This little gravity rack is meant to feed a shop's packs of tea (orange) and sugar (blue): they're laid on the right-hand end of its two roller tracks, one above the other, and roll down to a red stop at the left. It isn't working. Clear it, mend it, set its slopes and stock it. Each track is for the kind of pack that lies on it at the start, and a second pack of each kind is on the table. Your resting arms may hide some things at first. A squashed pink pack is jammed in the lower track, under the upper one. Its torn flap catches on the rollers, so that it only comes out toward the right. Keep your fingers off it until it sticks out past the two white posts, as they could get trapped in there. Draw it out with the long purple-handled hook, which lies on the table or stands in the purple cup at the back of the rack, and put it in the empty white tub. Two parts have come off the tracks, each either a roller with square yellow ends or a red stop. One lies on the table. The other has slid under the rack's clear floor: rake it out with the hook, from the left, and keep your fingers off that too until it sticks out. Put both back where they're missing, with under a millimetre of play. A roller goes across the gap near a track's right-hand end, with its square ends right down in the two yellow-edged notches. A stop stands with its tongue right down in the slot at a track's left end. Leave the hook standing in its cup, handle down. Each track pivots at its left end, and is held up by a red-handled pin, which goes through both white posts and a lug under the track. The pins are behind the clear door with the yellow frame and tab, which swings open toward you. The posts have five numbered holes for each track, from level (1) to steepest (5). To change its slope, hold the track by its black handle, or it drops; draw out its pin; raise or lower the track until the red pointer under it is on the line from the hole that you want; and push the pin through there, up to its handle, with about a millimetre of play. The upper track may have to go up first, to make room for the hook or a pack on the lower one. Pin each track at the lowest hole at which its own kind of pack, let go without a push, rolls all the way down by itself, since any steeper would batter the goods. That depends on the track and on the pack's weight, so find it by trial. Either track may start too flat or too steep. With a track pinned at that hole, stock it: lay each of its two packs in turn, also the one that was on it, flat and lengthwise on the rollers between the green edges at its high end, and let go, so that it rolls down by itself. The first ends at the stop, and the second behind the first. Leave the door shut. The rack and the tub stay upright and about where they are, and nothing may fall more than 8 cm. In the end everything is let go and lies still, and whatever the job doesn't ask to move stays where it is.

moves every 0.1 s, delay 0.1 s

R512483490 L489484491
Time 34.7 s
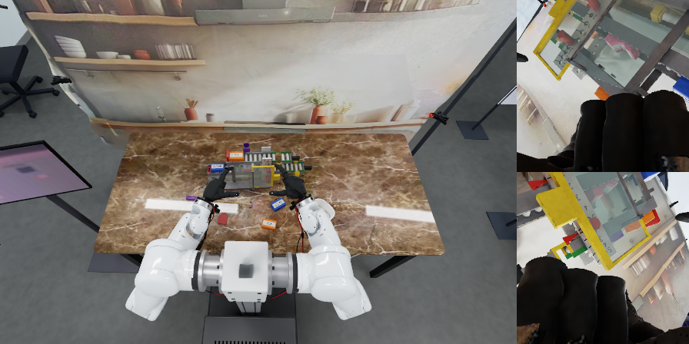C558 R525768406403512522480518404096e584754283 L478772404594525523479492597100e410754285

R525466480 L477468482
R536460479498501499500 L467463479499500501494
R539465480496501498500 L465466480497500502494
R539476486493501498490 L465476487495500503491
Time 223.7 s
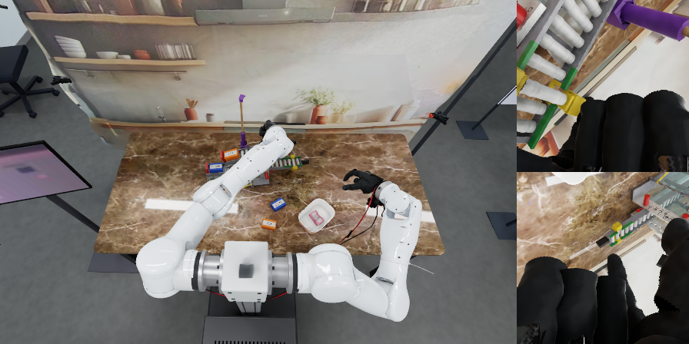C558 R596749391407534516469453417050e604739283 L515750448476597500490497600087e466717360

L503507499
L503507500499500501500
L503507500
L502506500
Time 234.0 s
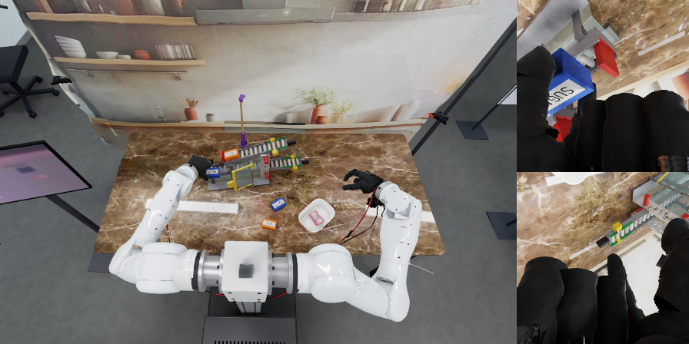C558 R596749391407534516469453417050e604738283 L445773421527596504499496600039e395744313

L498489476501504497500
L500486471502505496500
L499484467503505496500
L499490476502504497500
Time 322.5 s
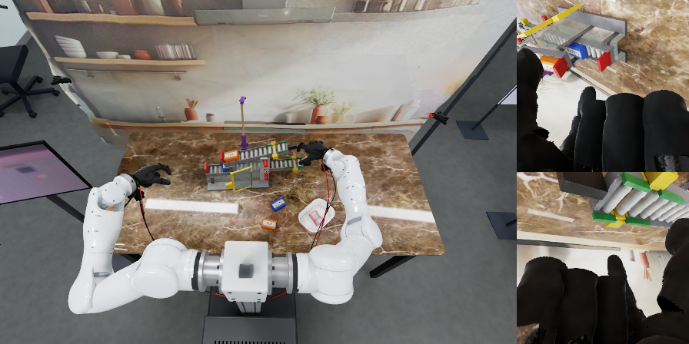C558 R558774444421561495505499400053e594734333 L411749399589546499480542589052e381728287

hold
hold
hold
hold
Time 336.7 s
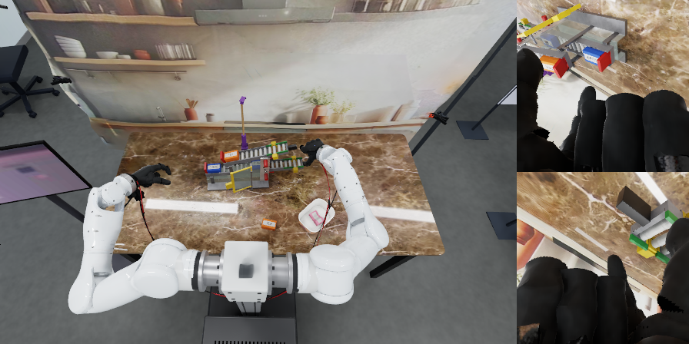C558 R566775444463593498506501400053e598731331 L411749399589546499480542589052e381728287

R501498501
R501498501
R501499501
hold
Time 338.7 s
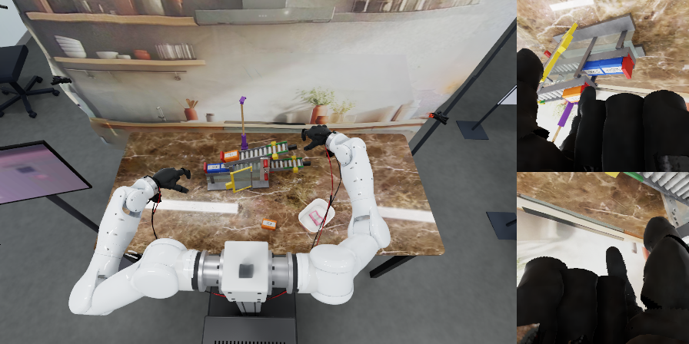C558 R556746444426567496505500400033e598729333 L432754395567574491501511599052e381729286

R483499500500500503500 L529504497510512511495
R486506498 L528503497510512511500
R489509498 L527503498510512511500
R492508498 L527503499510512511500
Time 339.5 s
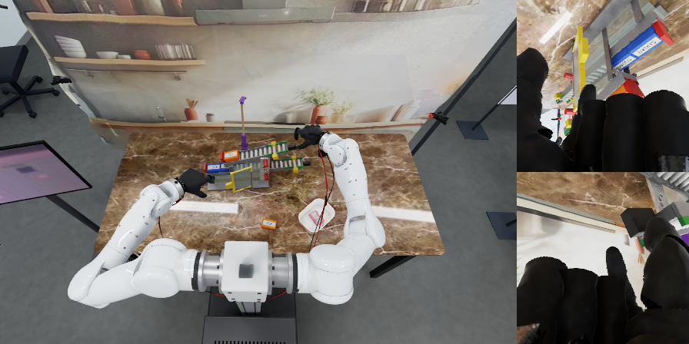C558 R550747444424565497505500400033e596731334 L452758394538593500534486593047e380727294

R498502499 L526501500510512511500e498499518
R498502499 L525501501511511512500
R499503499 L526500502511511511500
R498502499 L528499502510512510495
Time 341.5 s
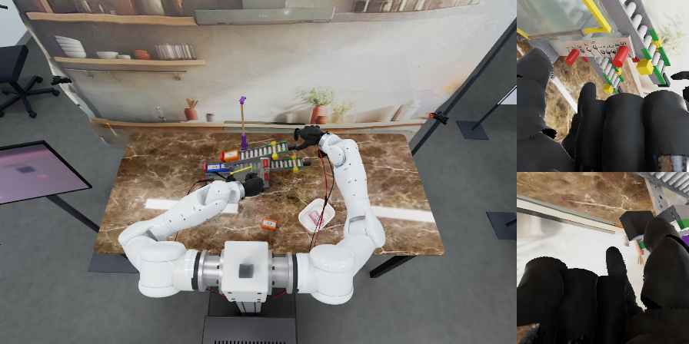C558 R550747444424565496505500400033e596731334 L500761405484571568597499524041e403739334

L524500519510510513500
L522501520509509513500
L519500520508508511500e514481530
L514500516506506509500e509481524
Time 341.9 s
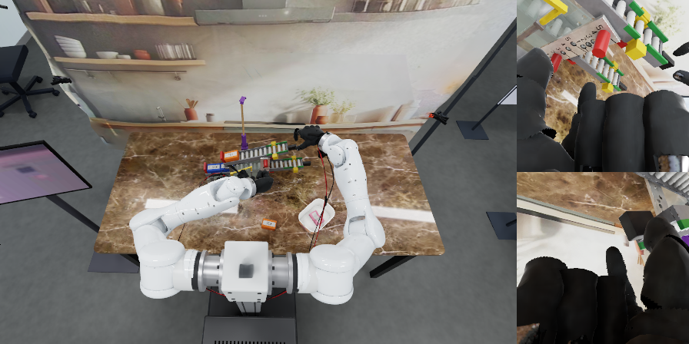C558 R550747444424565496505500400033e596731334 L508762411483560578599511513041e409736343

L510499514505504507500
L509500512503503506500
L507501511502502505500
L505500510502502504500
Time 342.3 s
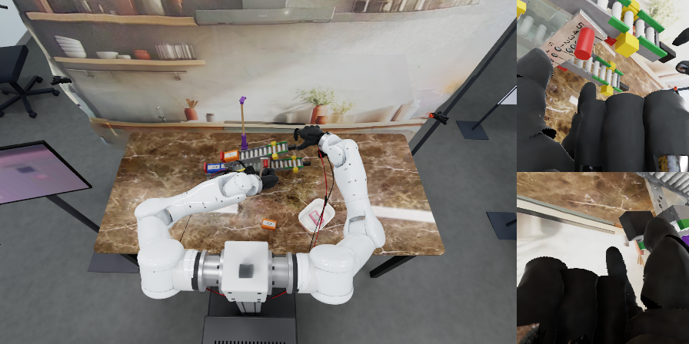C558 R550747444424565496505500400033e596731334 L513762417482553583598520508041e413730351

L504500508502502503500e503488511
L504500507502502503500e503487510
L504499507502502503500
L504500507502502503500
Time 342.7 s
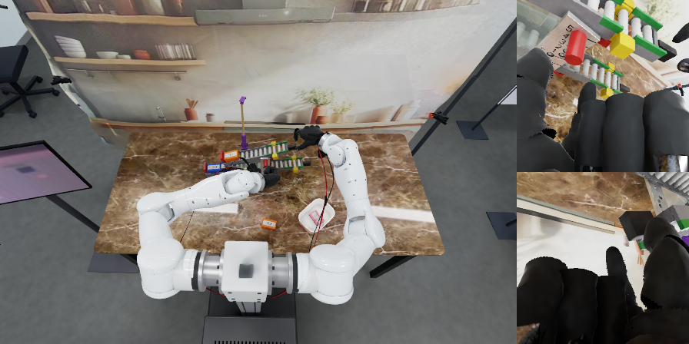C558 R550747444424565496505500400033e596731334 L515762420483550585597524505041e415727354

L503500506502501502500
L502500503
Le501495503
Le500495503
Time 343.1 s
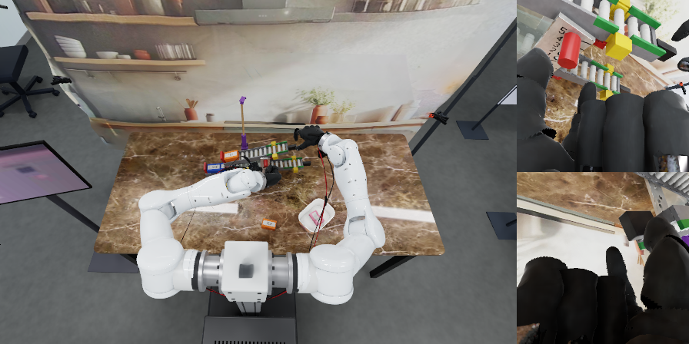C558 R550747444424565496505500400033e596731334 L516762421483549586597525505041e416726355

hold
hold
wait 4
R495504499 L498504506
R490508499 L497506510
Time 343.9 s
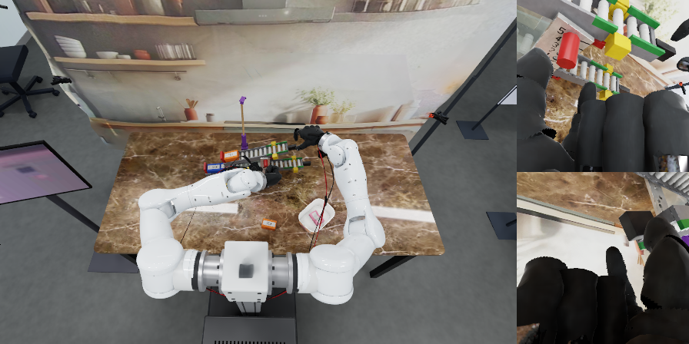C558 R549748444424565496505500400033e595732334 L516763422483549586597525505041e416725356

R489510498 L497507511
R494506499 L499503506
R496504499 L500503504
R496504499 L501503504
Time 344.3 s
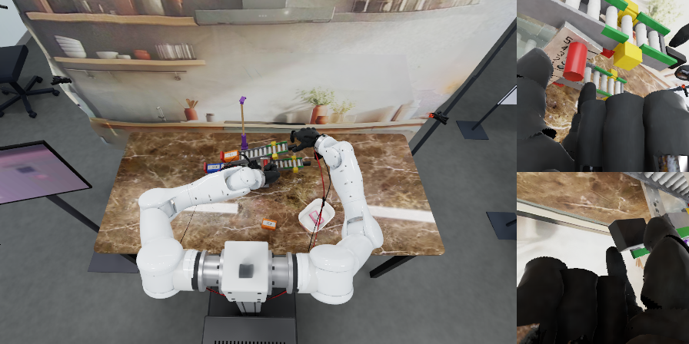C558 R546751444424565496505500400033e594733333 L515765425483548586597525505041e417724357

R495506499 L500504505
R495506499 L500503505
R495505499 L500503505e502495504
R495505499 L500503505e502495504
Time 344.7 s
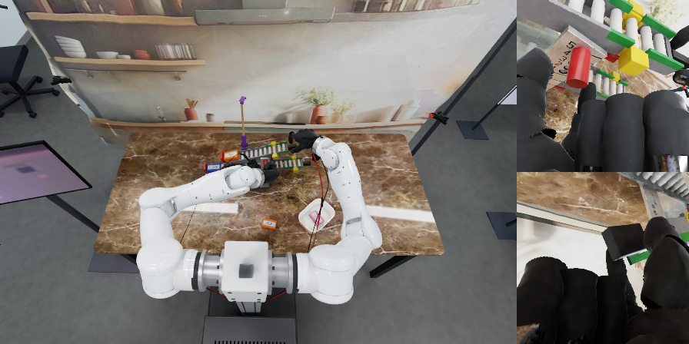C558 R544753443424565496505500400033e594734333 L514766427483549586597525505041e417724357

R497503500500500501468 L500501503500500501460
R499501500500500501468 L501500500500500501460
R501500500500501500494 L503499499500501500489
R501501500500501500494 L503499499500501500489
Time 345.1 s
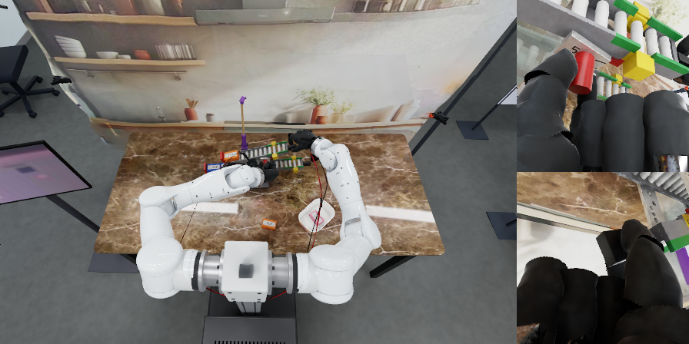C558 R543753443424565496505500400010e593734333 L514767428482548586596526506015e417722358

R501500500500500500494 L503499499500501500489
L503499499
L503499499
L503499499
L503499499
L503499499
L502499499
L502499499
L502499499
L502499499
L502499499
L502499499
L502499499
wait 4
R500498500500500499494
R499495500500500498494
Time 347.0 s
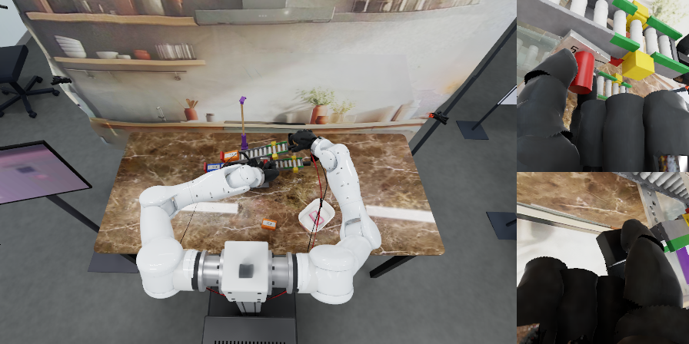C558 R543753443424565496505500400010e593734333 L514767428482548586596527505015e417722358

R499496500
R499497500
R499498500 L502500485
R499498500 L503500471
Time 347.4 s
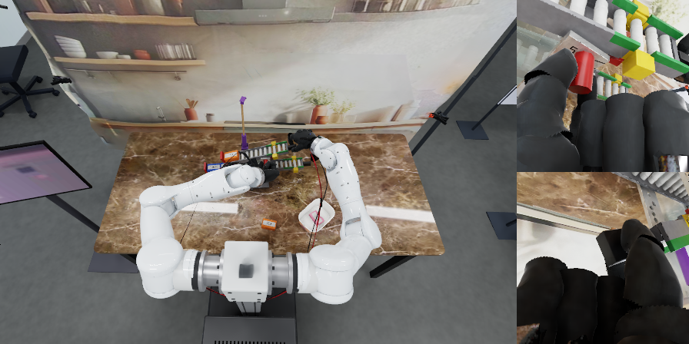C558 R543753443425566496505500400010e593734333 L514766427482548586596527505015e417723357

R499498501 L502500478
R499498501 L502501480
L501501478
R499498501 L502501477
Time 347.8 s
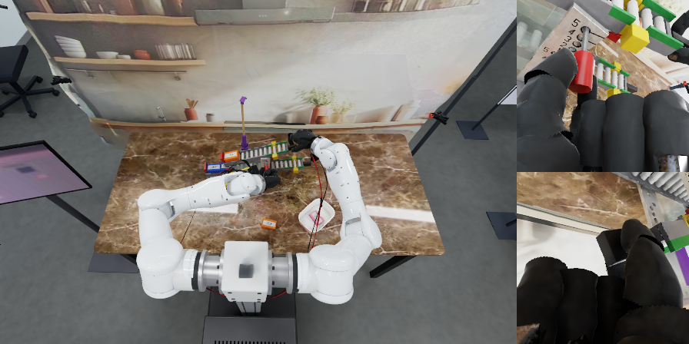C558 R543753443425566496505500400010e594734333 L515766417482548586596526505015e415725355

R499498501 L499502486
R499498501 L497503490
L496504490
L496504491e497497500
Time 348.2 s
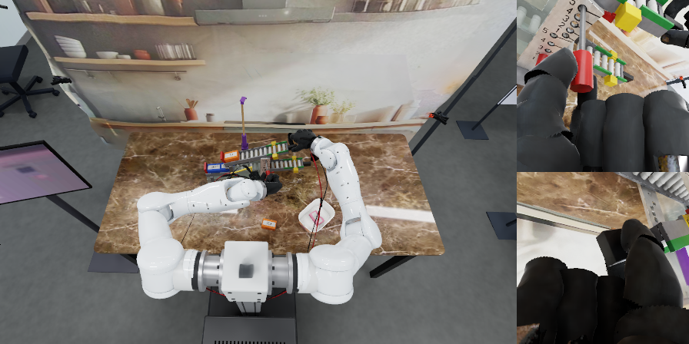C558 R543752443425566496505500400010e594734333 L517765411484548586597526504014e414726354

L495504493e496495501
L494503495
L494503495
L494504495
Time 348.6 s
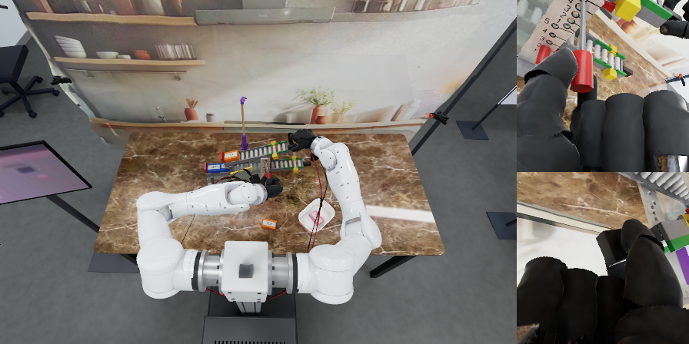C558 R543752443425566496505500400010e593734333 L517765408484548586597525504014e414726354

L494505495
L494504498
L494504500e498496501
L494504502
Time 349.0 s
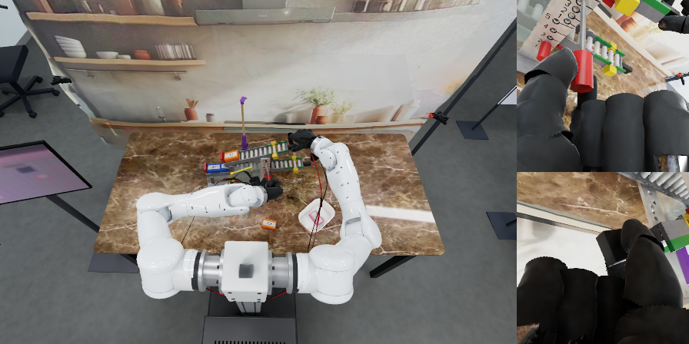C558 R542752443425566496505500400010e593734333 L517766406484549586597525504014e414726354

L494503503
L494503503
L494503503
L494503503
L494503503
L495503502
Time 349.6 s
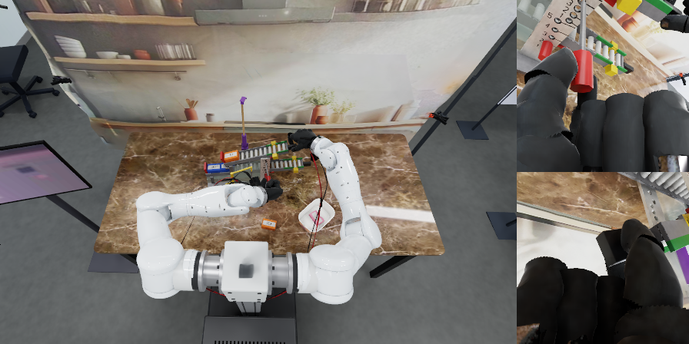C558 R542752443425566496505500400010e593734333 L516766406483548586597526504014e413726354

L496502502
L498501501
hold
hold
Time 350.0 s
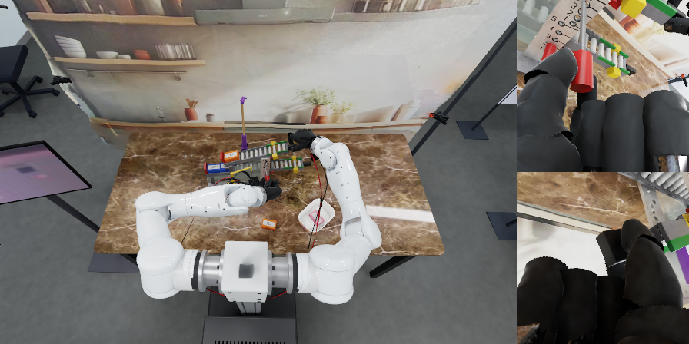C558 R542752443425566496505500400010e593734333 L516766406483548586596526505014e413726354

hold
R503511500500500504494 L500507501500501500490
R507522500499500508494 L501513502501503500490
R506520499498501506494 L500510501
R505519499498501505494 L499508501501502501490
R505519500499500506494 L500508502502503500490
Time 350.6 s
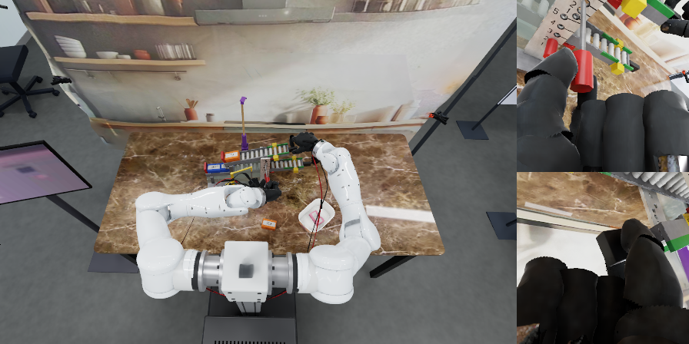C558 R544758444419559497505501400010e593736332 L516770407486547587596526502014e413726354

R505521499498500507494 L499510502
R503514499498500504494 L499506502
R502511499499500503494 L501504501500502500490
R502511499499500503494 L502505500
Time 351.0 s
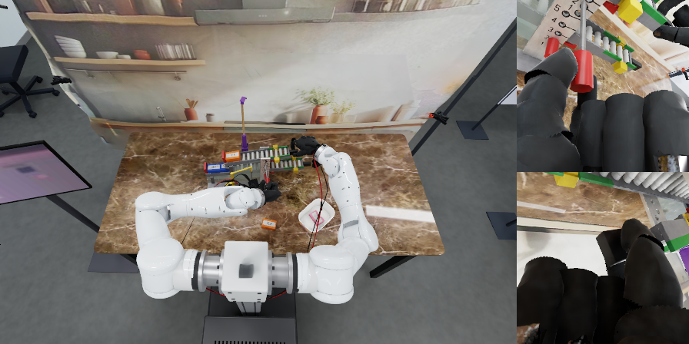C558 R545763444415553496505501400010e591737331 L516773407488547588597526499014e412725354

R502512499499500503494 L500505501501501500490
R502511499499500503494 L500504501
R502510498 L500505500501502500490
R502510498499500503494 L501505500
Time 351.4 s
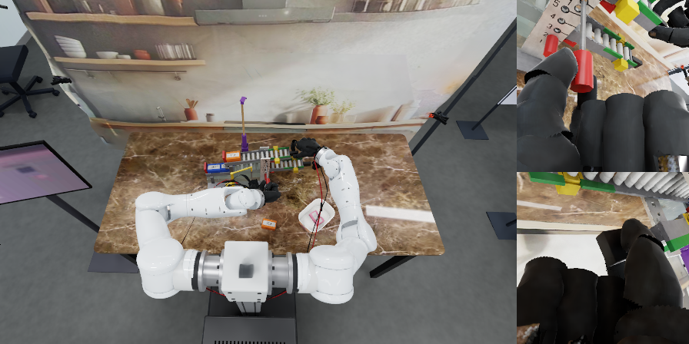C558 R546766444413550496505501400010e590738331 L517775407490545588597526498014e412725354

R502510499499500503494 L499505500
R501508499 L500501501
R501504499
R501503499
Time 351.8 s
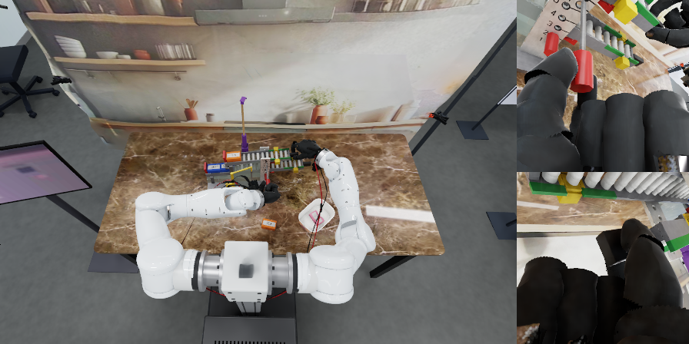C558 R546768444412548496505501400010e590739331 L516776408490545589596526498014e412725354

R501503499
R501503499
R501502499
R501502499
R501502499
R501502499
R501502499
R500502499
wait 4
L500500501
L500499502501500500490
L500499505
L499499507
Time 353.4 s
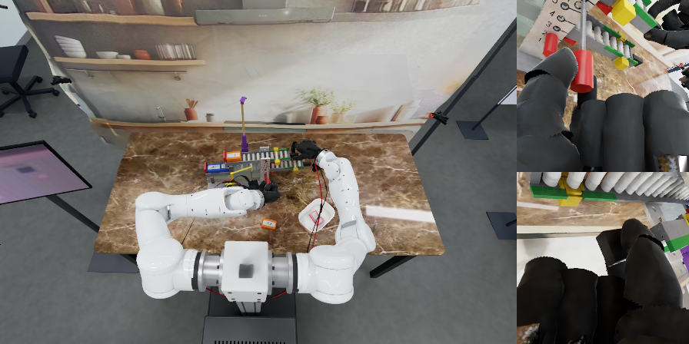C558 R546769443412547496505501400010e590739331 L517776409490545589597526497014e413725354

L499499507
L499499507
L499499508
L499498508
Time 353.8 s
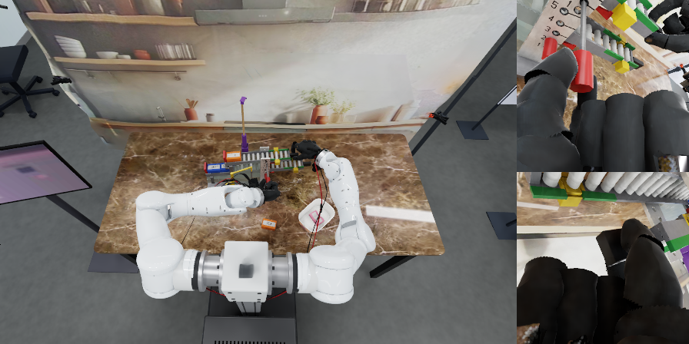C558 R546769443412547496505501400010e590739331 L516776411490545589596526497014e413725354

L499499505
L500499502
hold
hold
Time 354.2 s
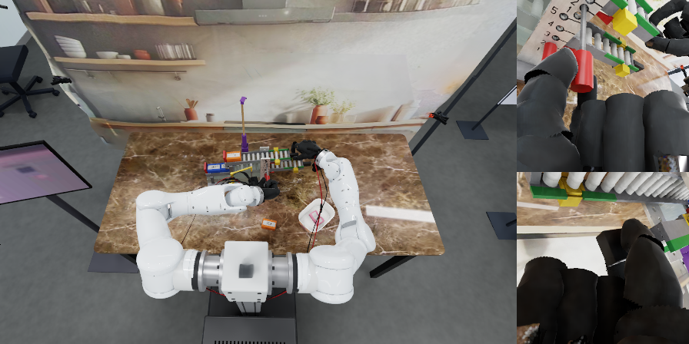C558 R546769443412547496505501400010e590739331 L516776412490545589596526497014e413724355

L499499509
L499499516
L498499522
L498499522
L498499515
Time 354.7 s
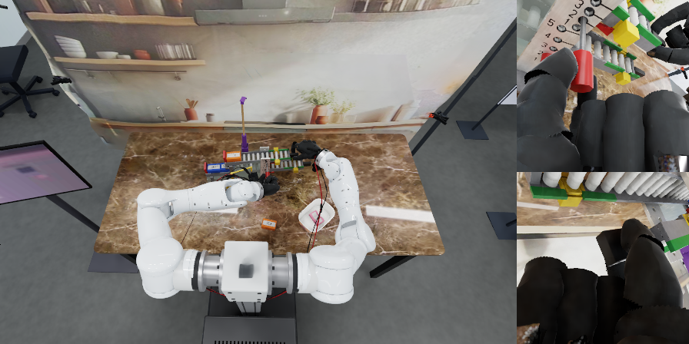C558 R546769443412547496505501400010e590739331 L516776419490545589596526497014e415723356

L498499513
L499499513
L498499513
L499499509
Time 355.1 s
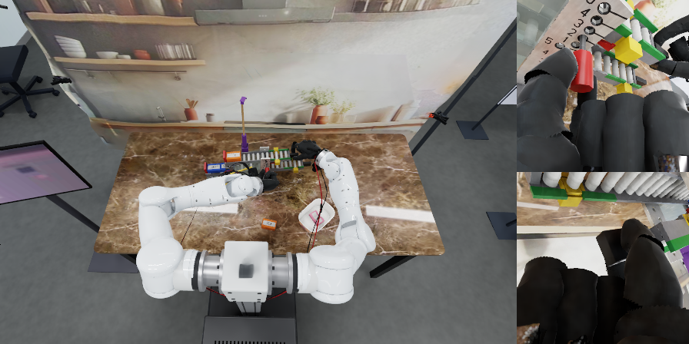C558 R546769443412547496505501400010e590739331 L516776424490545589596526497014e416722357

L499499508
L500499508
L499499508
L499499508
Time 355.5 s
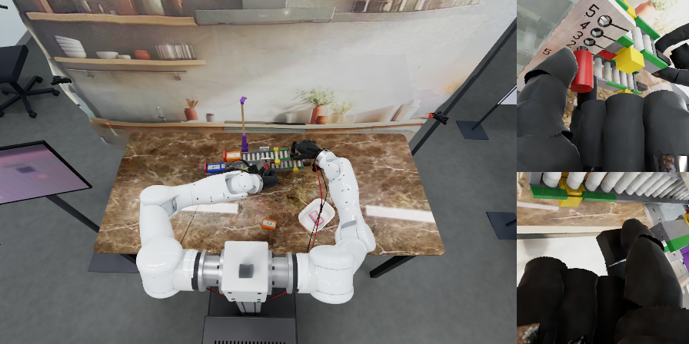C558 R546769443412547496505501400010e590739331 L516776427490545589596526497014e417721358

L499499507
L500499504
L500499502
L499499502
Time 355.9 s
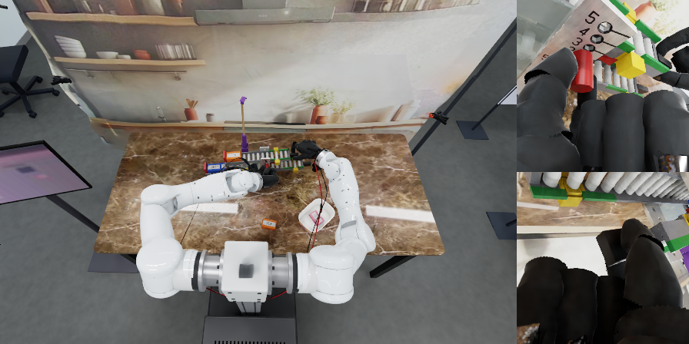C558 R546769443412547496505501400010e590739331 L516776428490545589596526497014e418721359

L499499502
L499499502
L499499502
L499499502
L499499502
L499499502
L499499502
L499499502
L499499502
L499499502
R500500500500500500528 L499499502501499500526
R500500500500500500528 L499499502501499500526
R500500500500500500517 L499499502500500500516
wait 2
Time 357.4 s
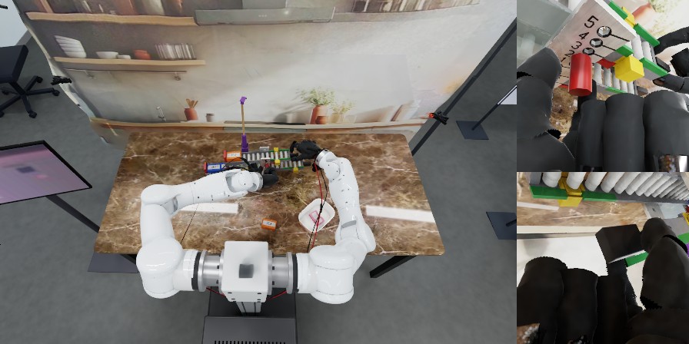C558 R546769443412547496505501400031e590739331 L516776429490544589596526498033e418721359

hold
hold
R507496501 L501497492
R513493501 L502494487
R515491502 L503493485
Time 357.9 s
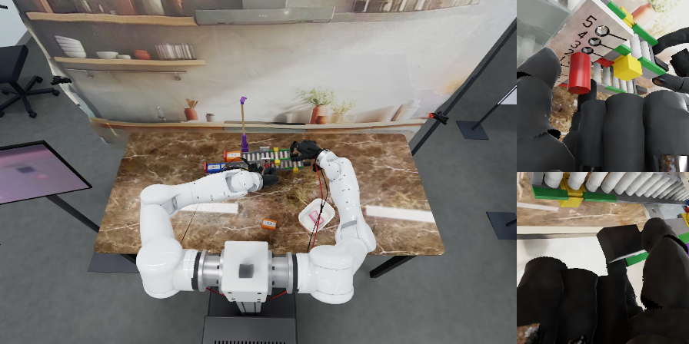C558 R548768443412548495505500400031e590738331 L516774427490544589596526498033e417721358

R512493502 L502496487
R510494502 L501497490
R509495502 L501498492
R508495502 L501497492
